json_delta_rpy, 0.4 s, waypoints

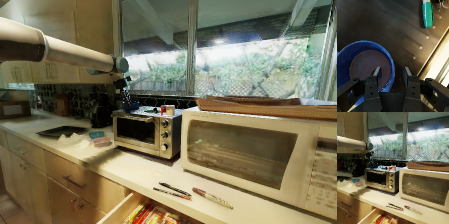R 790 111 296, 24 -26 -94, -82 -57 -5, 40. Camera 120 -543 394, 87 47 -16, 48 -88 2

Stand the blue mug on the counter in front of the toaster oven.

{"arm": {"position": {"x": 0.1, "y": -1.1, "z": -0.8}, "rotation": {"roll": 0.0, "pitch": 0.2, "yaw": -0.1}, "grip": 0.00}}
